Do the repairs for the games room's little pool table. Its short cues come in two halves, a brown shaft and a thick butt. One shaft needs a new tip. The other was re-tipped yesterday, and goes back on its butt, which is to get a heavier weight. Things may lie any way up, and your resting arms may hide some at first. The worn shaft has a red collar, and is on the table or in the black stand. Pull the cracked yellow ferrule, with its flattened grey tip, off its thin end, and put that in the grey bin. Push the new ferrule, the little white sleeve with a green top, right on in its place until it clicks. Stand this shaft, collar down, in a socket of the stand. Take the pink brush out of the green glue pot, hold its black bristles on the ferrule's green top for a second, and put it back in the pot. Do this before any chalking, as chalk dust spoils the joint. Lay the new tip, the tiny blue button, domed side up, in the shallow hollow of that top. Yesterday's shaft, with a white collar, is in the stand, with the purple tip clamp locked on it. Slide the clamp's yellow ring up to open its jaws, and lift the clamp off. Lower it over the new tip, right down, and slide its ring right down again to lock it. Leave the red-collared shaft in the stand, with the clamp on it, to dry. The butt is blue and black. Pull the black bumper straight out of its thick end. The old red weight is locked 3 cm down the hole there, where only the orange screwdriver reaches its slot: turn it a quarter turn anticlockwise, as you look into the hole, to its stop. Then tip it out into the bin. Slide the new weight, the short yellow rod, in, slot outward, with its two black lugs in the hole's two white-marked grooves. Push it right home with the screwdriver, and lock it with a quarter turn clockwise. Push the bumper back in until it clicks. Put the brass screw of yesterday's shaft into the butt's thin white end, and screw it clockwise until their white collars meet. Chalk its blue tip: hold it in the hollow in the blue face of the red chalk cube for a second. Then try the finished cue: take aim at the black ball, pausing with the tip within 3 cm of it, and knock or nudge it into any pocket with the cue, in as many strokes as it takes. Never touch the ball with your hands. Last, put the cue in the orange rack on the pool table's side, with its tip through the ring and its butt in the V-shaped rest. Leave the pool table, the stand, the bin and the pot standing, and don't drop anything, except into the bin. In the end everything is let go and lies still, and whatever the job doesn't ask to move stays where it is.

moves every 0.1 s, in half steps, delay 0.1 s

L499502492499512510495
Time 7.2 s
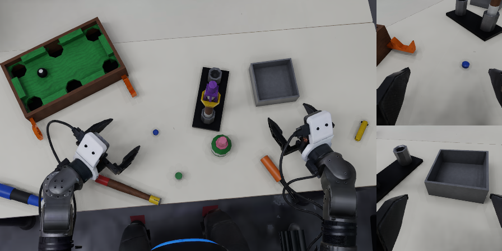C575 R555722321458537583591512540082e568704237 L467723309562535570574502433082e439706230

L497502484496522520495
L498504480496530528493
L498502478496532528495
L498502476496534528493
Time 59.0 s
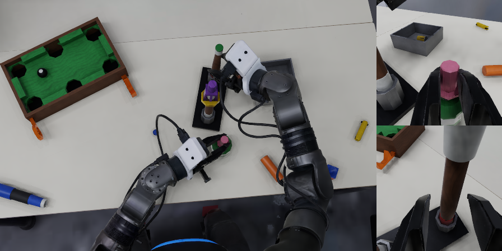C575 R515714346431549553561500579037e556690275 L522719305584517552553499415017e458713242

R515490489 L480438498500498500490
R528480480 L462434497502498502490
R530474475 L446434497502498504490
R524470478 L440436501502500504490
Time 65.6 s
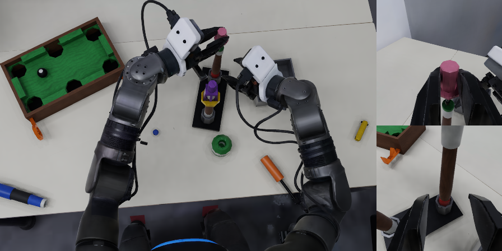C575 R522709340431549553561500579038e563689271 L519680346583515554554500416017e467681278

L500510500
L500510500
L500510500
L500508500
L500508500
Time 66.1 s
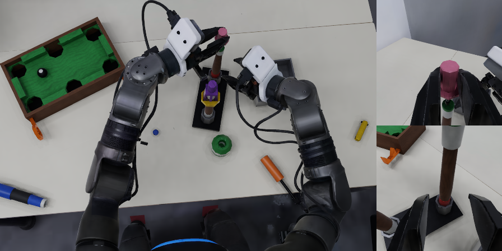C575 R522709340431549553561500579038e563689271 L519680346583515554554500416017e467681278

L500508500
L498506500
L498506500
L498506500
L498506500
L498506500
L498504500
L498506500
L498506500
L498506500
L498506500
L498506500
L498506500
L498506500
L496484498
L494462497
L474454480
L453448466
L446440453508502495490
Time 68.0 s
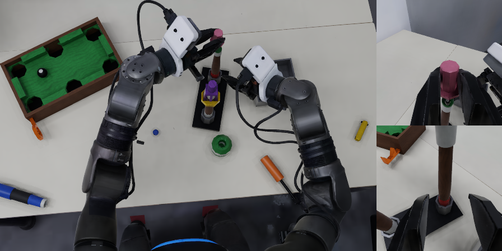C575 R522709340431549553561500579038e563689271 L513680344581521555557496418017e463682277

L453450442510506495490
L457460434513506493490
L458470428513504493490
L470480427513504493490
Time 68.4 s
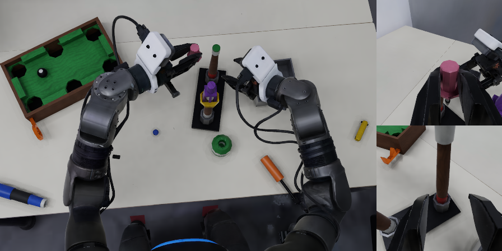C575 R522709340431549553561500579038e563689271 L504679334582522553556495417017e454689272

L476492428514504495490
L480502428514504495490
L490508433514502495490
L501514438514502495490
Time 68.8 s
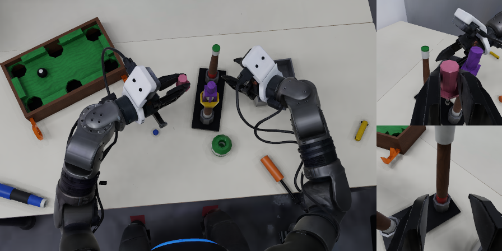C575 R522709340431549553561500579038e563689271 L500686321582521553555494417017e449698263

L507518442514502495490
L521522448514502495490
L532526455516502497490
L535530461516500497490
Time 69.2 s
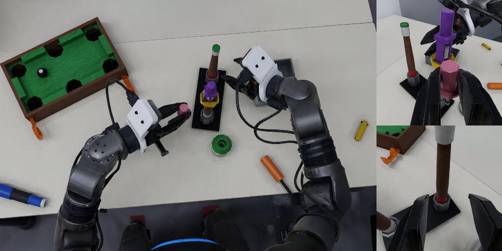C575 R522709340431549553561500579038e563689271 L503695311583520552554493416017e448705253

L524510476514500497490
L531508485514502497490
L543516488514502497490
L550530484510500497490
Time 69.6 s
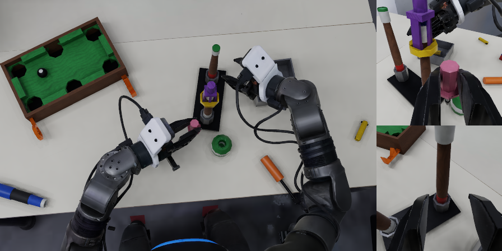C575 R522709340431549553561500579038e563689271 L508702307583519552554495416017e451709247

L535518491510500497490
L533508495510500497490
L532504501510500497490
L534504501508500497490
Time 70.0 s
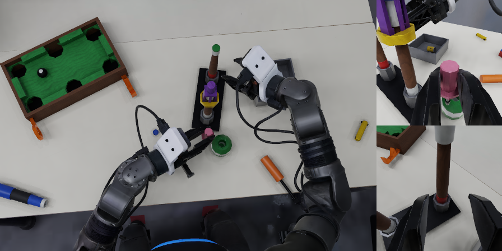C575 R522709340431549553561500579038e563689271 L515708305583519552554496416017e454711244

L528502500508500497490
L522498500508500497490
L518494502508500495490
L516490501508500495490
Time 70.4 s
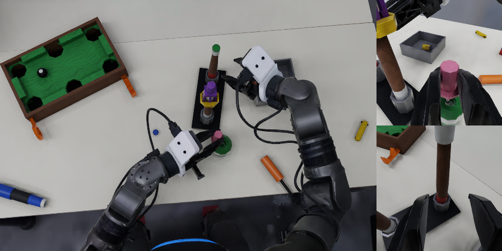C575 R522709340431549553561500579038e563689271 L519712305583520552554497416017e457712243

L516490501508500495490
L514490501508500495490
L516490501508500495490
L510486501508500495490
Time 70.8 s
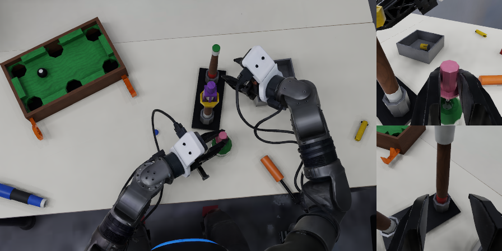C575 R522709340431549553561500579038e563689271 L521714305583519553554497416017e458713243

L506482501508500495490
L502480500508500495490
L502478500506500495490
L502478500506500495490
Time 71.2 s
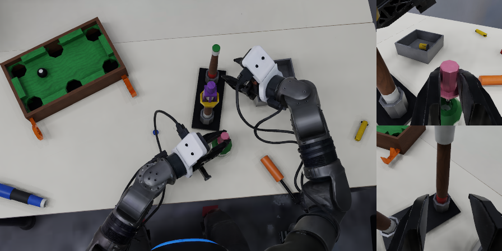C575 R522709340431549553561500579038e563689271 L522714305583519553554497416017e459713243

L502478500506500495490
L502480502506500497490
L502486502504500496490
L500492502
L500494500
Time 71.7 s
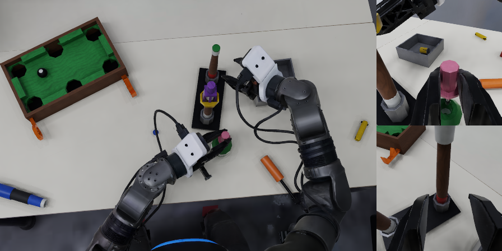C575 R522709340431549553561500579038e563689271 L522712305583516553554499416017e459713243

hold
hold
hold
hold
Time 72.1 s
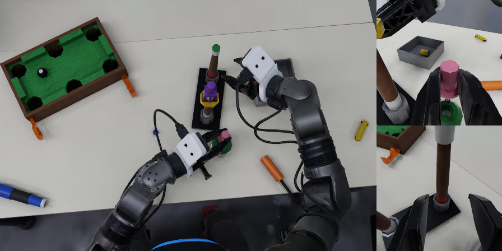C575 R522709340431549553561500579038e563689271 L522711305583516553554499416017e459713243

L500512500
L500520500500502502490
L500520500
L500514500
L500524500
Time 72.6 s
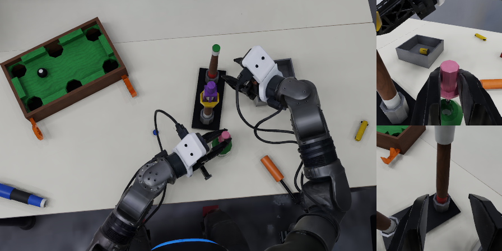C575 R522709340431549553561500579038e563689271 L522713305583516553554499416017e459713243

L500540500
L500548500
L500548498
L500540498
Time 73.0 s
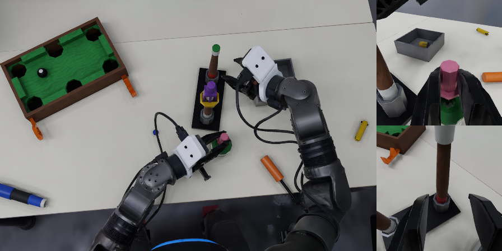C575 R522709340431549553561500579038e563689271 L522719306583516553554499416017e459713242

L500532498
L502520498
L502512498
R504486474504500502500 L500508498
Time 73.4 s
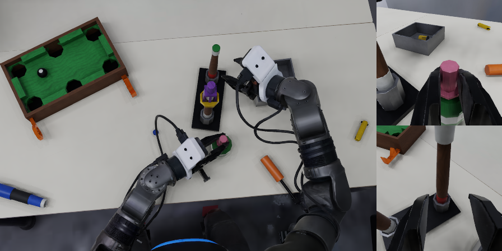C575 R522709340431549553561500579038e564690270 L522722306583515553554499416017e459713241

R510470449505502506500 L500508498
R512456431509502509500 L500508496
R504456452509500509500 L500508496
R500454452511500509500 L500506498498500502517
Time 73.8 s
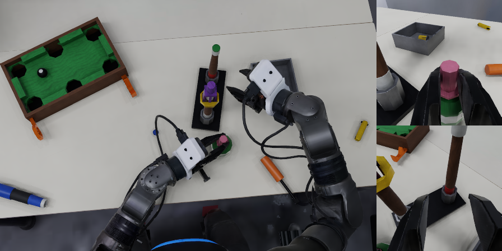C575 R525705331430546556562499578038e569691263 L522723305583516553554499416017e459713241

R505458444509502509500 L500504500500500502517
R508456428509502509500 L500502500500500500513
R504462448509502509500
R502464448509502509500
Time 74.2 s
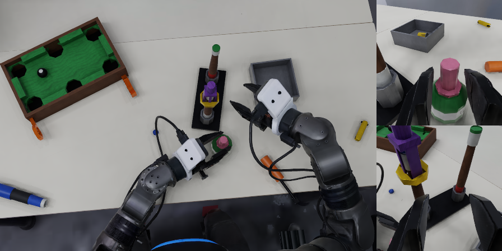C575 R526698321429539558563498578038e573693254 L522724305583517553554499416032e459713241

R503464440509502509500
R503464424509502509500
R499470446507502507500
R495474443509502507500 L491494493
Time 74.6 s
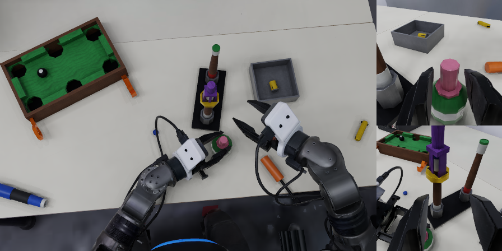C575 R526693310428533561564496577038e575695245 L522724305583516553554499416032e459713240

R492480435507502509500 L479488486
R489480421507502509500 L469480481
R491482445505500506500 L477482486
R481496446e500496448 L479480484500502500500
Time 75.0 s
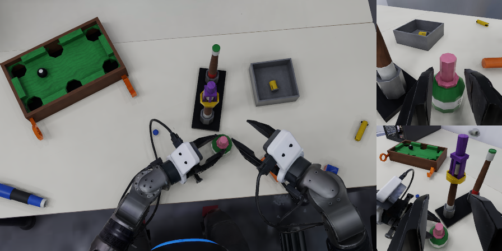C575 R524688299427526563564495576038e576692235 L518722303583517553554499416032e456713238

R471508439500498502500e554384408 L475480482500504504500
R458510426502496504500 L468480477499504506500
R453490444507492511500 L477484484
R438476471514492521500 L471488489499506508500
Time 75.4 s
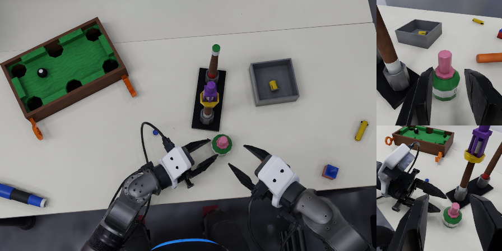C575 R521695289429534562564495577038e583674228 L514719299584519551552501414032e451712236

R435500484509494513500 L458492492499510516500
R432538476496492502500 L447492491498512522500
R458542474488498501500 L462490495497508514500
R470566479476502498500 L457494506497506512500
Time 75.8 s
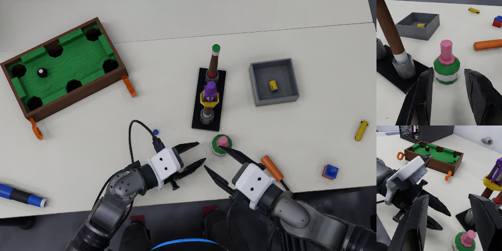C575 R511693290424524561560487579038e584667241 L506719298584529545546505411032e445709237

R465582489470500495500 L444500515497506514500
R450586498475494490500 L426504522498506518500
R470578493477494486500 L442506519497504514500
R479580508479498484500 L444504521499502512500
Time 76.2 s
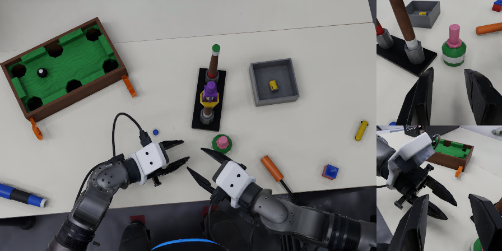C575 R503702290423530557558495581038e581680248 L497720299584537540541507409032e440705239

R476578522483498485500 L438506525499502512500
R465580529483496488500 L425510532499502514500
R482570519485498487500 L444506525499502510500
R482568523487498489500 L442506523499500510500
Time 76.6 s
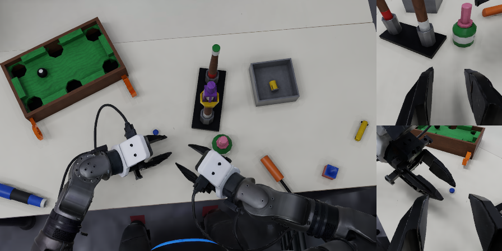C575 R498713295424539553556497583038e575690254 L488722303582544537537509407032e436702241

R477568530491498489500 L434510524499500512500
R473572538491498489500 L423510530501500514500
R483562529491498489500 L438508525501498512500
R488554525493498491500 L444506517501496510500
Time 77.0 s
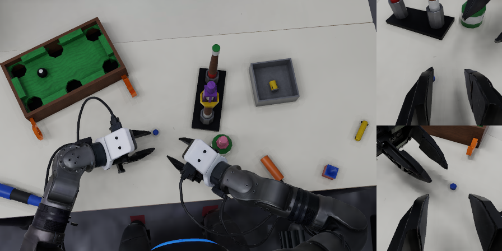C575 R493722301425544550555499584038e569695259 L479725305580550534534510406032e434699243

R488544521493498493500 L449504514501496510500
R486540521494500496500 L449502514503498508500
R488534517 L457500514503498508500
R491528513496500498500 L461498513503496506500
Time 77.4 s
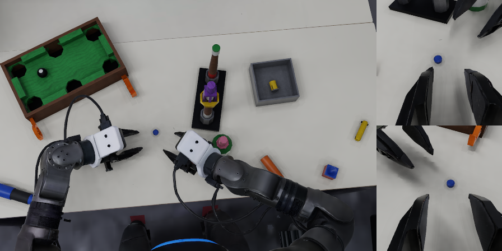C575 R491728305426548548554500584038e565697262 L473727306578553532532510406032e433698244

R491520509 L465496513503496506500
R491518507498498498500 L469496511504496504500
R491518507 L469496511502496504500
R491516507 L471494512502496504500
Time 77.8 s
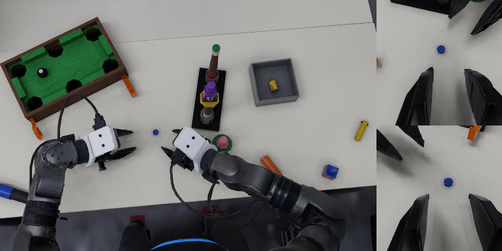C575 R490731307427549547554500584038e562698263 L471728306577555532531511406032e433697245

R491516507498498498500 L469494513503496506500
R492512503 L473492512504494504500
R494508499 L479492510504494502500
R496506496 L483490511504494502500
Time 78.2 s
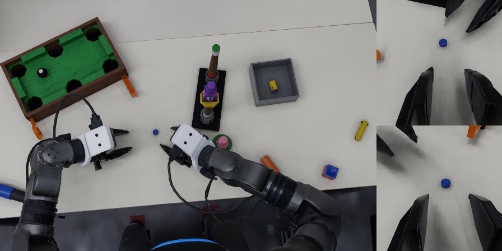C575 R489732309427550547554500584038e561699264 L469728306576556532531511406032e433697245

R494504496 L485490511
R494504496 L485490509
R498502496 L485490509
L489492507
